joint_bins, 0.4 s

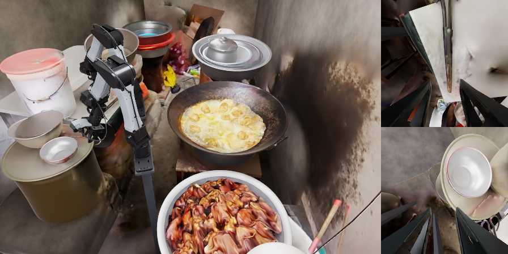R joints 130 96 42 -20 -27 -84, -254 -12 144, -50 -11 -86, -56 80 22, 46. L joints 136 107 54 -35 8 -97, -201 418 113, 7 12 -99, -80 60 2, 53. Camera 33 -1008 948, 17 76 -63, 98 -22 0

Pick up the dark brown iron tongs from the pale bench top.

142 141 135 132 127 124 118 130 140 125 141 128 126 134
